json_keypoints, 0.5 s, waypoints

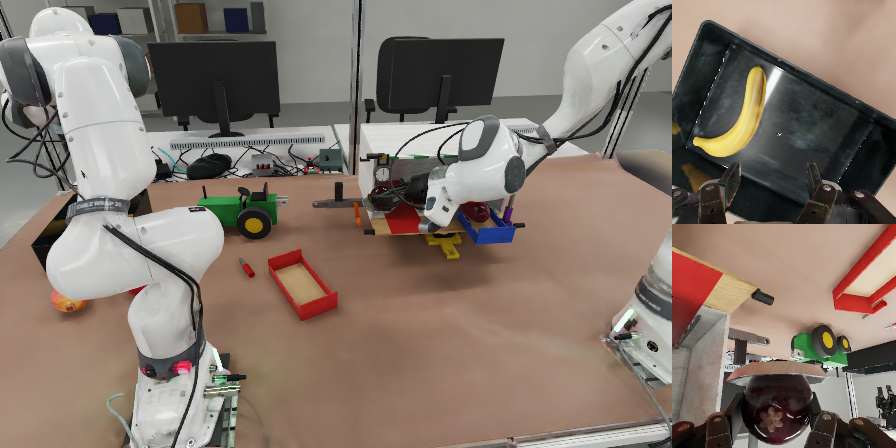R 321 51 254, 70 54 -46, -62 79 -2, 55. L 592 874 189, 1 1 -100, -86 -52 -1, 59. Camera -546 287 723, 84 -11 -53, -13 -99 1
{"right": {"points": [236.4, -14.0, 308.7, 344.0, 21.6, 254.3, 297.6, 80.7, 253.1]}, "left": {"points": [591.0, 872.8, 309.5, 557.8, 853.6, 189.0, 625.9, 894.6, 189.9]}}

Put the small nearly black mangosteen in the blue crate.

{"right": {"points": [222.0, -17.3, 318.8, 317.1, 34.3, 264.0, 295.7, 61.5, 263.4]}, "left": {"points": [590.9, 872.9, 309.4, 557.7, 853.6, 189.0, 625.9, 894.7, 189.9]}}
